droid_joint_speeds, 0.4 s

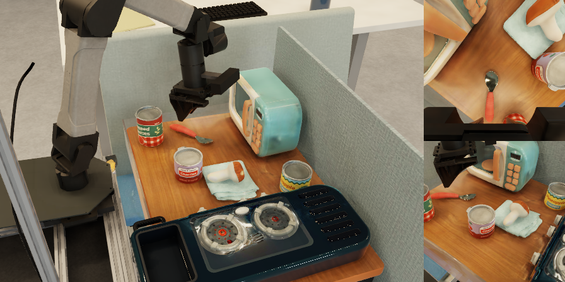R joints 26 108 75 -57 9 75, 289 157 75, 7 -13 -99, -76 -65 3, 41. Camera 52 -715 692, 26 74 -62, 95 -33 1

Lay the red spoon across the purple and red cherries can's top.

[0.01, 0.02, -0.05, 0.11, 0.03, -0.04, 0.46]
